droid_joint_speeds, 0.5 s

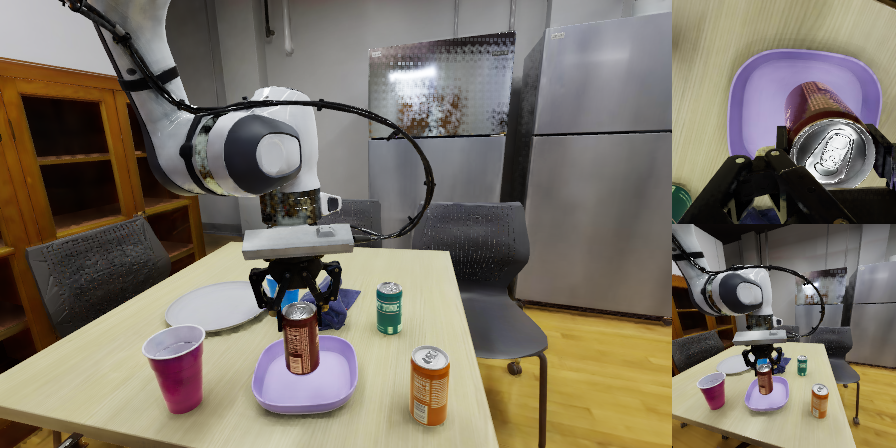R joints -7 10 -10 -148 2 158 -40, 425 -134 142, -1 0 -100, -35 94 0, 58. Camera -16 -301 427, 94 22 -26, 21 -98 -4

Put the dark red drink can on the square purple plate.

[-0.04, 0.21, 0.05, 0.05, 0.09, 0.17, -0.07, 0.79]
